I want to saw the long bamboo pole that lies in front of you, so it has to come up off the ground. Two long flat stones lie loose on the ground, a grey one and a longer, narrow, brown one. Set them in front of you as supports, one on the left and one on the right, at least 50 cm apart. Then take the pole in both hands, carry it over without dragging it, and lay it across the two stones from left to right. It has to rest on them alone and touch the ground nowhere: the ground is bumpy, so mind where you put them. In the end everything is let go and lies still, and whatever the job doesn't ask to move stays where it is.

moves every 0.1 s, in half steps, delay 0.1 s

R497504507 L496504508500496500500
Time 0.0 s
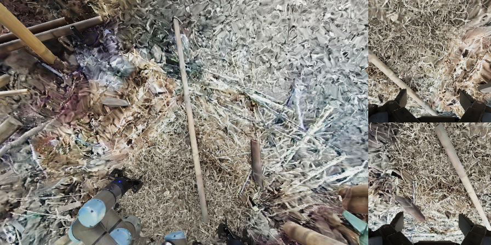C577 R555734188522587544411500545088 L437740245519590540410500543088

R496506515498498501500 L490508517497492499500
R491516536496498501500 L478522542496482498500
R491522550493496500500 L470530559493474497500
R489534576488494501500 L457544585492462496500
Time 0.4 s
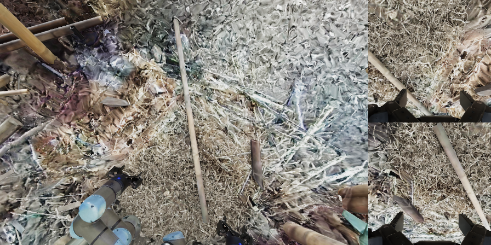C577 R554736193522588543410501544088 L433743251516590540406502535088

R492544588487492502500 L448552601489454495500
R504552604483490504500 L438558615491448494500
R516556605483490504500 L437560621491446494500
R537558603482490505500 L437562621494444495500
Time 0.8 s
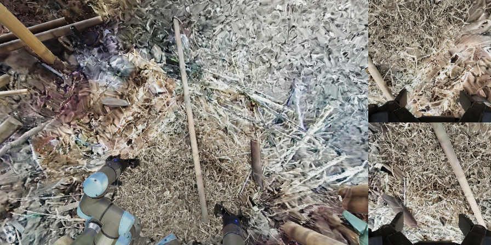C577 R553744208518591536408503540088 L424751267508592538401506509088

R548560598482490502500 L436562622494442495500
R567560590481488504500 L436560619495442496500
R577560583482488505500 L435560620495444496500
R590558574482488505500 L437562621498444497500
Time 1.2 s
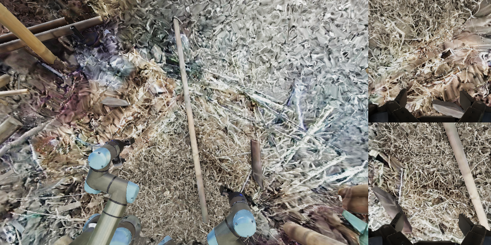C577 R565756227513596525405504532088 L411764292497594535405508468088

R595560571482488505500 L436562622499442496500
R599556566483488504500 L436560622502442496500
R601556562485488506500 L436560622503442498500
R604554560485490506500 L436562622504444499500
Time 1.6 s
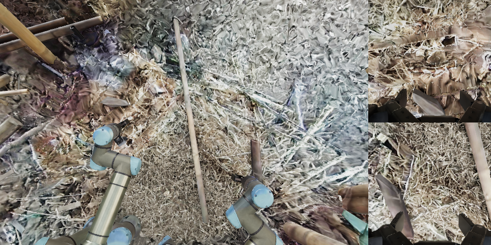C577 R582766239508598516403504524088 L399775314487594532423511437088

R606556558483488507500 L437562621504444499500
R604558562483488507500 L436562622506444498500
R601558562485488506500 L436562622507444500500
R594554562485490506500 L437562616507446500500
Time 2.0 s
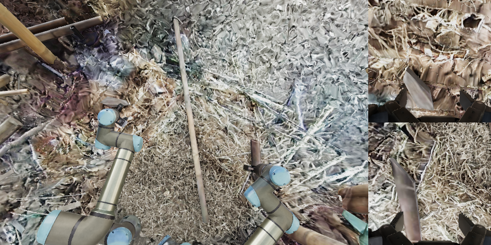C577 R601776251503600506401502517088 L388786336476593529450514414088

R587552559487490506500 L439560612508448502500
R568542550489492505493 L448550594507456500500
R554536543491494504493 L456542581507462500500
R533522526492496503492 L472528551504476499500
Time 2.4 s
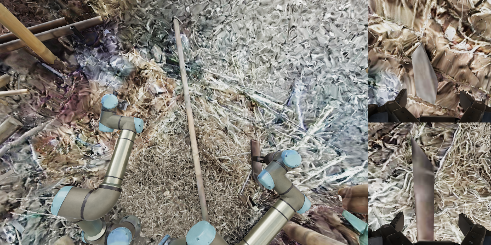C577 R613783259500600499401500512084 L379795352469592525474517405088

R521516520497496502500 L481520535504484502500
R507508507 L492508513501494502500
R503504505 L496504508
hold
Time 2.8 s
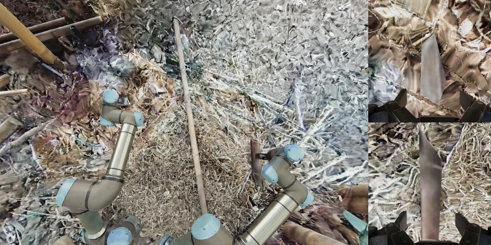C577 R617786262499600497401499510079 L376798358466591524483519403088

hold
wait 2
R497510499493500500500 L499510498503502498500
R494520499487498499500 L499520496506504498500
R492548496482498498500 L493546497509506496500
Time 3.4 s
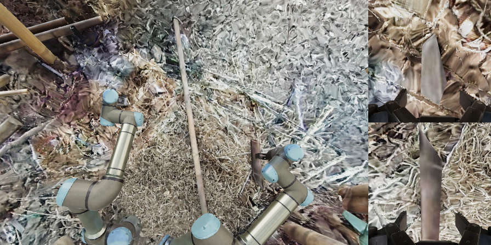C577 R617787263499600495400499510079 L376800358467591525483520404088

R493570493482498498500 L489562502509506496500
R495586489487500499500 L481576511508504497500
R496586488493500500500 L478578518
R496572488 L479564519
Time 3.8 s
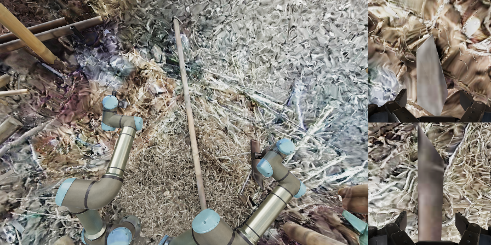C577 R615801261500599485400501509079 L373812360469590531480526405088

R500556490 L482552517
R502544492 L487538513
R503538493 L489534512
R502534492 L491528511
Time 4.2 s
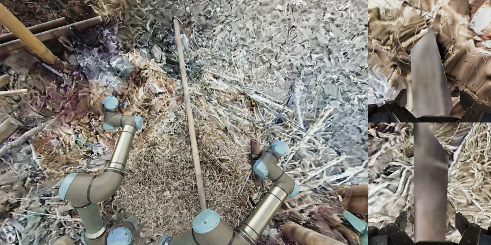C577 R615809260500599485400501509079 L370820362469590531480526405088

R500532493 L491526511
R501522494 L493518507
R501514497 L496512505
R501508497 L499504503
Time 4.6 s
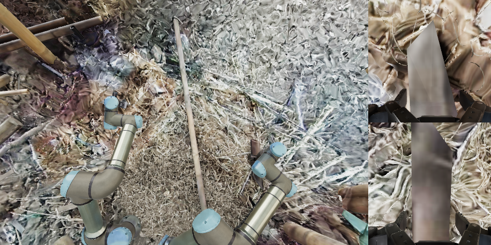C577 R615814259500599485400501509079 L369824364469590531480526405088

R501504497
hold
hold
hold
R502500499500500500460 L500500500502500499460
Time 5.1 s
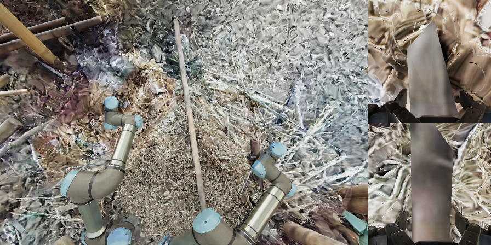C577 R615815259500599485400501509079 L369824364469590531480526405088

R502500499500500500460 L500500500500500500460
R502500499500500500460 L499500498500500500460
R500500500500500500460 L499500498500500500460
R500500500500500500460 L500498500500500500460
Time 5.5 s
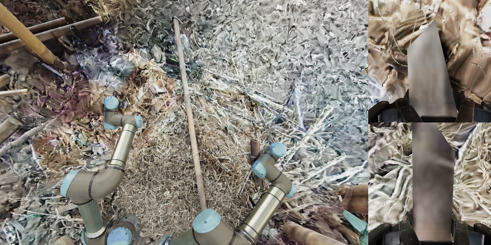C577 R615815259500599485400501509055 L369825364469590531480526405069

R500500500500500500460 L500498500500500500460
R500500500500500500460 L499498498500500500460
hold
hold
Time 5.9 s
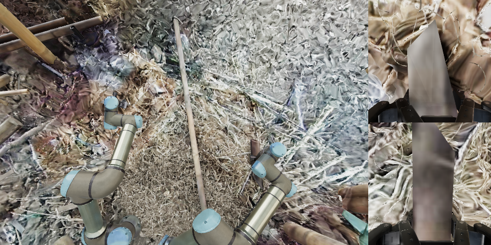C577 R615815259500599485400501509055 L369825364470590531480526406069

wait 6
R500498500 L500494500
R500494500 L500488500
R500484500 L503468498
R499472503 L508450497
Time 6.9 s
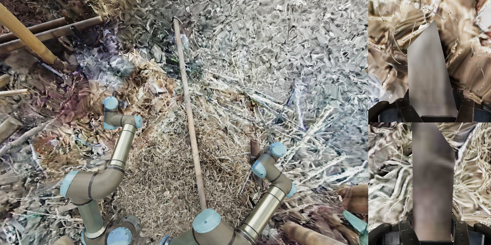C577 R615814259499599484400501509055 L369823363469590531480526405069

R502452503 L522422497500508500490
R502438503 L533408499498514501490
R504418499503508498490 L553394507497532502490
R507412495503516498490 L565392516496542505490
